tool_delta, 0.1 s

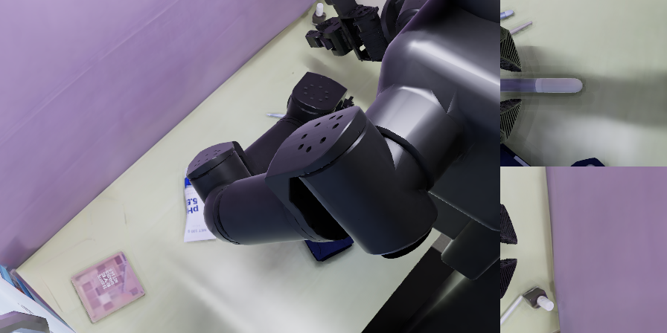R 147 1090 900, -34 71 62, 79 -14 59, 16. L 154 1201 662, 8 99 14, -48 16 -86, 29. Camera 1220, 0 89 46, 100 0 0

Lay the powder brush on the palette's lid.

R500500500500500500501 L503500502500500500471
